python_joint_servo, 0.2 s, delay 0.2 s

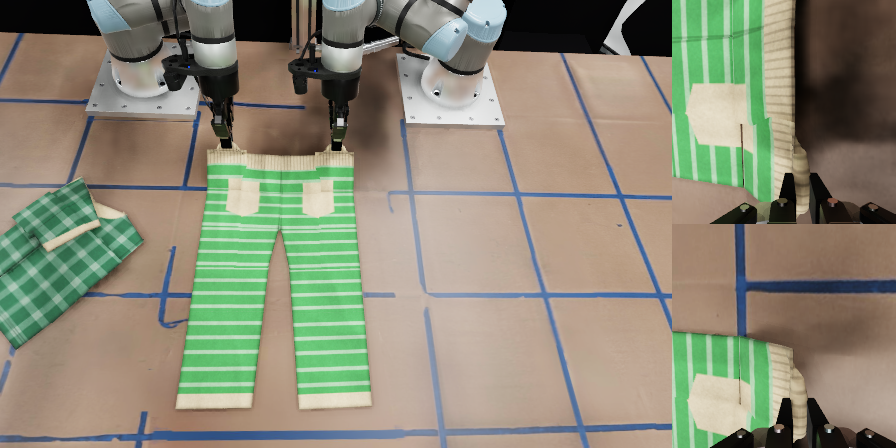R joints 115 -106 157 -159 -98 114, 234 -157 64, 32 1 -95, -95 0 -32, 11. L joints -131 -86 -146 -23 102 50, 234 74 65, 32 0 -95, -95 -1 -32, 11. Camera 860 6 810, -50 7 -86, 3 100 7
right.servo_j([2.011, -1.851, 2.740, -2.767, -1.712, 1.984])
right.gripper.move(0.011)
left.servo_j([-2.281, -1.508, -2.552, -0.400, 1.788, 0.880])
left.gripper.move(0.011)

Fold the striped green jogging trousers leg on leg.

right.servo_j([2.012, -1.838, 2.749, -2.781, -1.712, 1.985])
right.gripper.move(0.000)
left.servo_j([-2.286, -1.519, -2.560, -0.390, 1.788, 0.876])
left.gripper.move(0.000)
